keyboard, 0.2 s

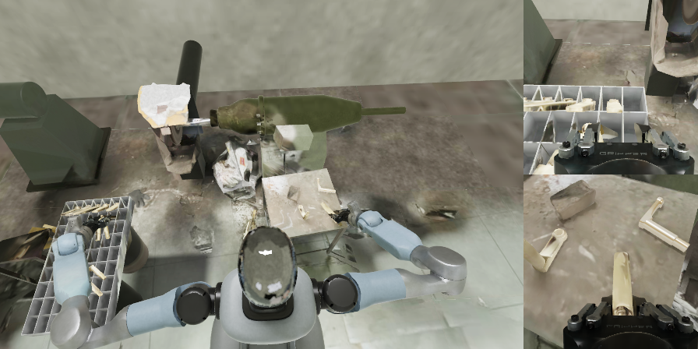R 351 1333 635, -33 79 52, 84 -1 54, 26. L -762 1205 565, -10 68 73, 99 2 12, 46. Camera 1352, -1 83 55, 100 1 0

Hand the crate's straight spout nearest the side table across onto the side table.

R> r1 z20 L> a2 f9 w13 x1
